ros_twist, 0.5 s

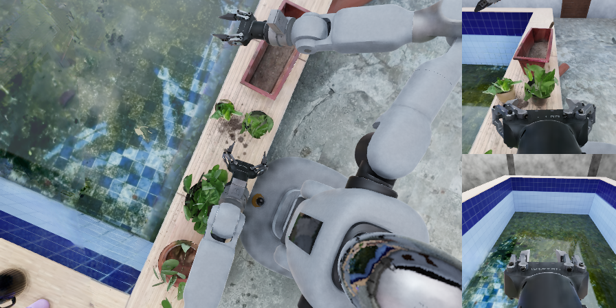R 497 -448 240, 87 7 -48, 8 -100 0, 55. L 268 -164 128, 7 -79 -60, -100 -8 0, 100. Camera 279 -39 1370, 3 -6 -100, -92 -39 0

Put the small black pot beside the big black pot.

right_twist: {linear: {x: 0.000, y: 0.000, z: 0.000}, angular: {x: 0.00, y: 0.00, z: 0.00}}
right_gripper: {position: 0.054}
left_twist: {linear: {x: 0.009, y: -0.093, z: -0.092}, angular: {x: 0.23, y: 0.02, z: 0.01}}
left_gripper: {position: 0.100}
